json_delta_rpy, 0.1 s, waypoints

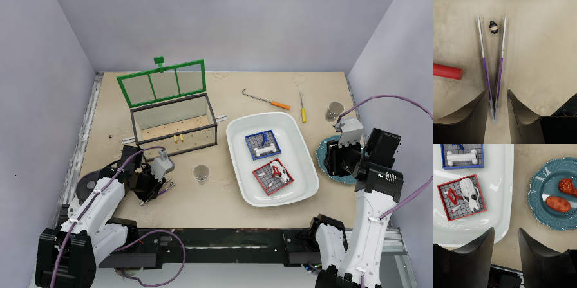R 198 -322 221, 70 16 -70, 23 -97 0, 31. L 161 237 36, 22 -38 -90, -76 -65 9, 23. Camera -150 22 976, 47 0 -88, -1 -100 0

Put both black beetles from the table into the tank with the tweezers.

{"right": {"position": {"x": -0.2, "y": -0.9, "z": -0.2}, "rotation": {"roll": 0.4, "pitch": 0.3, "yaw": -0.3}, "grip": 0.36}, "left": {"position": {"x": 0.1, "y": -2.3, "z": -3.1}, "rotation": {"roll": -7.9, "pitch": -13.6, "yaw": -1.2}, "grip": 0.39}}
